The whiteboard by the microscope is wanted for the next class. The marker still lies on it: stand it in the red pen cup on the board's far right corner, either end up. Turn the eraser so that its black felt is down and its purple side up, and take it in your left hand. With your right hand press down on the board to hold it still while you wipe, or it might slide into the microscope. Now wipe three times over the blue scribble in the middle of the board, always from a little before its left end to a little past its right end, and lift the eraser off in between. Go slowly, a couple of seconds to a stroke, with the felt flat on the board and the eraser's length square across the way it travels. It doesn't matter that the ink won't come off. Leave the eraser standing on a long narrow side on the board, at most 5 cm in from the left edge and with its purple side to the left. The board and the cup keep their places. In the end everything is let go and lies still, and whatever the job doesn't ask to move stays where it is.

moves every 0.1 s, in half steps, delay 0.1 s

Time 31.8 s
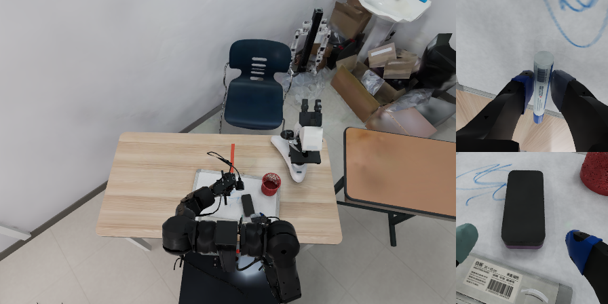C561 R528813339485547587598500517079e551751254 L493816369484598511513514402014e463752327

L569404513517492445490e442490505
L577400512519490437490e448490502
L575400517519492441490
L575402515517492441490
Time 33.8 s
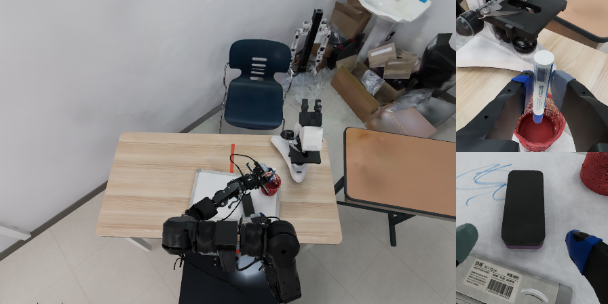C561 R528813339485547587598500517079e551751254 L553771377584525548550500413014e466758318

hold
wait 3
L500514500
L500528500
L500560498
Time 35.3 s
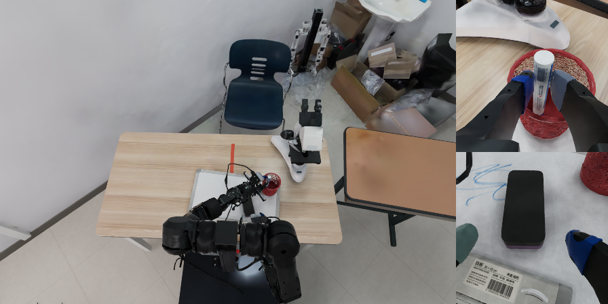C561 R528813339485547587598500517079e551751254 L551797378583526550552499414014e473756320

L506498496
L504498496
L504498496
L506498496
L504498498
hold
L502500498500500500522
L502500498500500500522
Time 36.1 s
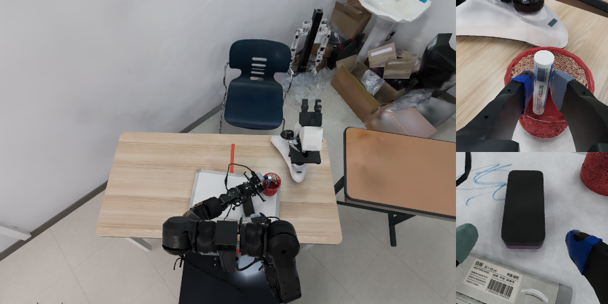C561 R528813339485547587598500517079e551751254 L551797378583527549551500414018e474756321

L502500498500500500517
hold
hold
hold
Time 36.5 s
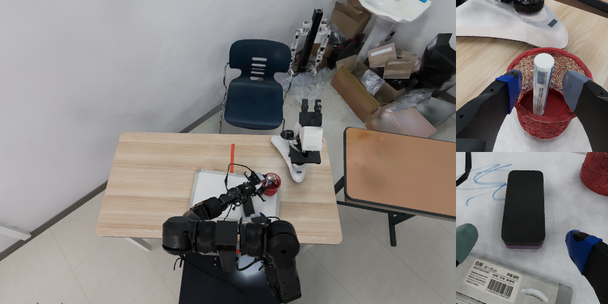C561 R528813339485547587598500517079e551751255 L552797378583526549551500414035e473756321

hold
R498506504 L498488498
R498510508 L496476498
R495526518 L484452495
R491540526 L468444493502500500500
R491544526 L448444494514504499500
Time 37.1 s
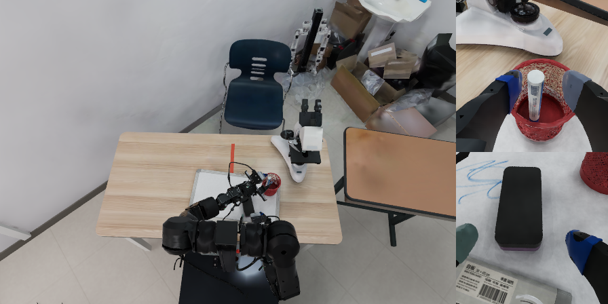C561 R528818342485547587599499517079e550754258 L550789376583526548550501413035e465756320

R491542522 L430456495522506501500
R493530512 L400482499530508507507
R492516506e509510522 L386494499536510506507
R494506502e515504513 L376500498538512508509
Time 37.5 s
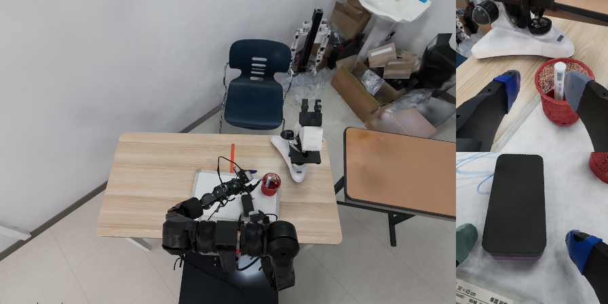C561 R527824345485547587599501516079e548757264 L532781376586516549545521413041e448755318

R496502500 L372504496539512510506
L381506485538512508508
L391512475536512508506
L398526455537510510512
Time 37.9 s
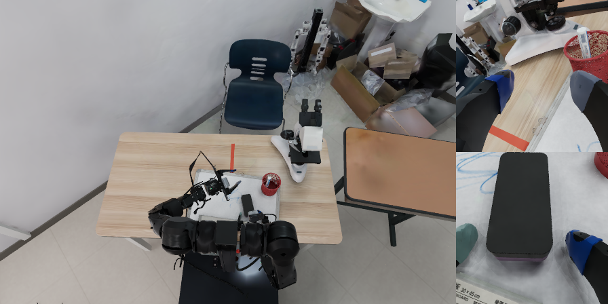C561 R527824345485547587599500517079e549758265 L510780373590505543536547419051e434750314

L401532443537508510510
L409538428537510510514
L410536426537510510510
Re512500505 L415536428535510510514
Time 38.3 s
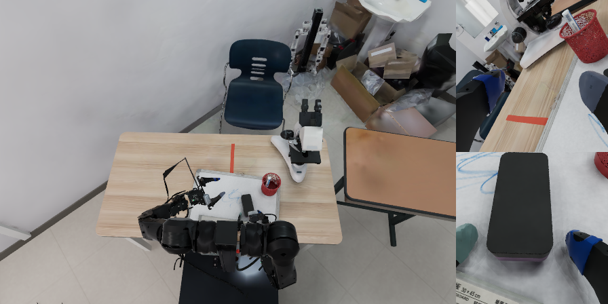C561 R527824345485547587598500517079e550758266 L492784360593497537528571435068e427747308

Re514500507 L419534434533508511510
L440526455522504509507
L459520474512502507500
R500500500500502500460 L477508489506500504500
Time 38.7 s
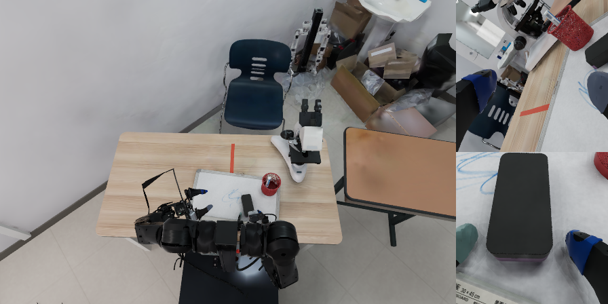C561 R527824346485547587598500517079e551758266 L481789349595495531522582447079e425747304

R502500500500502500460 L488506499e499504488
R500500500500500500460 L494502500
R498500500500500500460 L494502502
R500500500500500500460 L496504500
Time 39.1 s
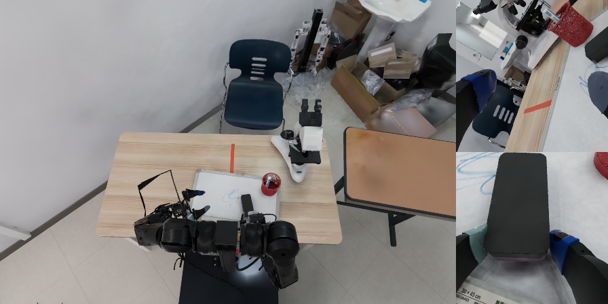C561 R526824345485547587599500517049e551758266 L479789349594496533521583449079e425747302

R502500500500500500460 L496502500
L496502500
hold
hold
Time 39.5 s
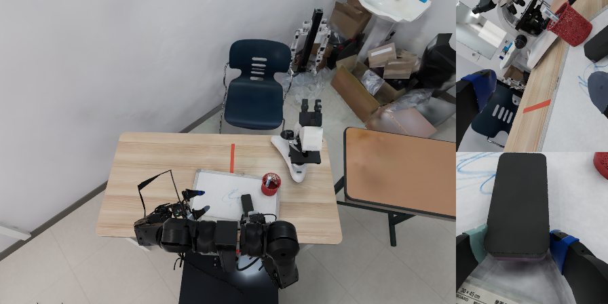C561 R527824345485547587599500517049e551758266 L479789349595496532521583448079e425747302

hold
hold
R498490500
R498480500
R492464502492500508490 L502500500
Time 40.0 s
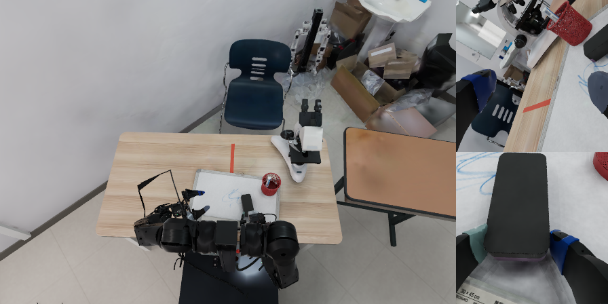C561 R527822346485547587599500517049e552757265 L479789349595496532521583448079e425747302

R486454499483500517490
R474440505475498531490 L502500502
R466438506468498542490 L504500502
R465436512464500544490 L504498502
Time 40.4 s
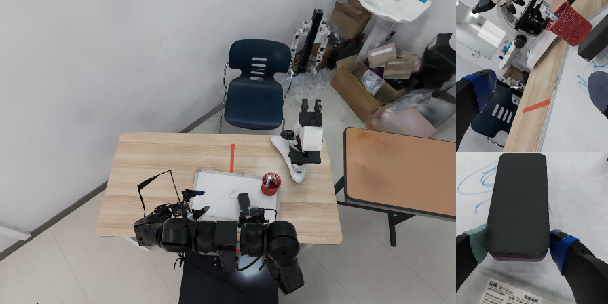C561 R521814345473560576596524515049e555755263 L479790349595496532521583448079e425747302

R463440512460498546490 L504498502
R463440512460498548490 L504498502
R467438518462500546490 L506498502
R467442518460500546490 L506498502
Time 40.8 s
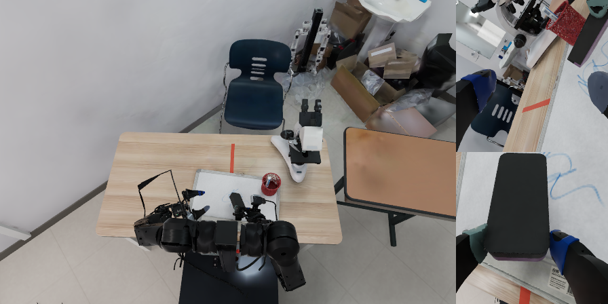C561 R513804345450569553581558502049e556756266 L479790349594497533521583448079e425747302

R467442518460500546490 L506498502
R465442518460502546490 L506498502
R465444516460502546490 L506498502
R467452514460500544490 L510498502
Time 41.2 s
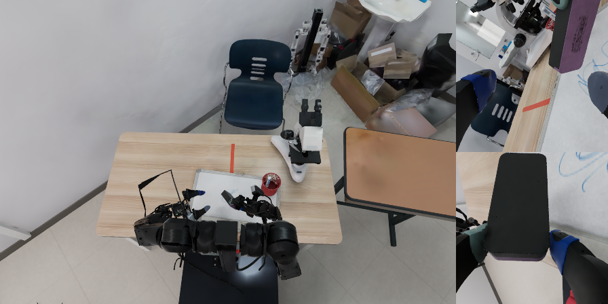C561 R505793346427561532557580480049e555760275 L480790349594497533521583448079e425748302

R471458513462500542490 L514498503
R478468511471502531490 L528496509
R484476509481502521490e465508518 L541496512
R492488504490502510490e468506507 L549492514
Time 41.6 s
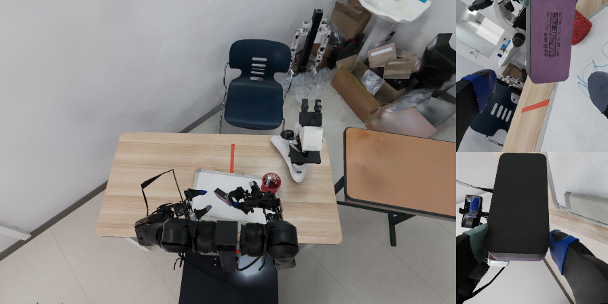C561 R500786347414548519539584462049e551762282 L484790351594498533520583448079e426748303

R496492506496504506490 L549494514e518516501
L537494510e516514499
L523490513
L510498504
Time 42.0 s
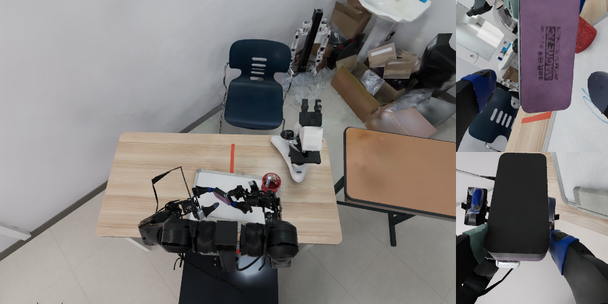C561 R499785348414547520536584461049e549762282 L490789353595497533520583448079e428750304

L508496502
L504498502
L504498502
L504498502
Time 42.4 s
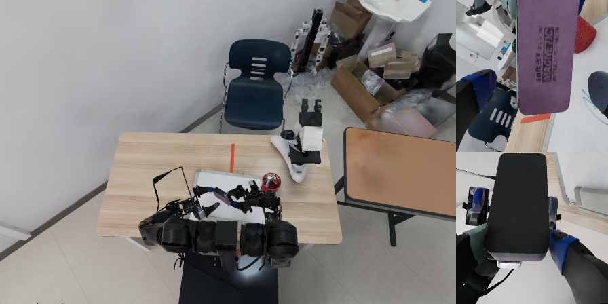C561 R499785348414546520536584460049e548762282 L491789353595497532521583448079e429751304

L504498500
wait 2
L506498502500502498500
L510498502500504496500
L512500503502504496500
L508500506502504496500
L504500504502502498460
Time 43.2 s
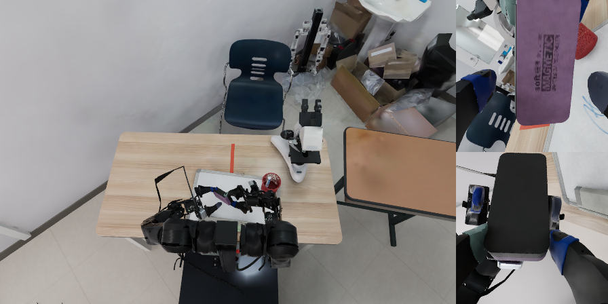C561 R499785348414546520536584460049e548763282 L494789353595493530522582448079e431752305

L498502504500500500460
L498502502500500500460
L498500502500498500460
L498498502500498500460
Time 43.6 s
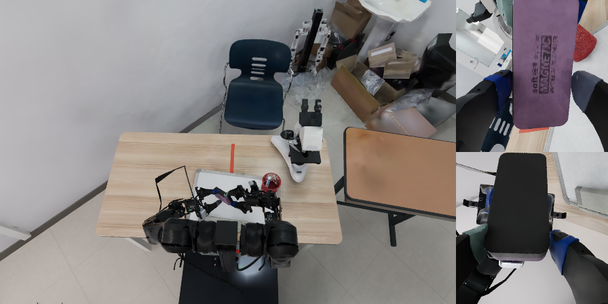C561 R499785348413546520536585460049e548763282 L494789353595494529521582448050e432752305

L498498502500500500460
R500500500500500500527
R500500500500498500527
R500500500500498500521
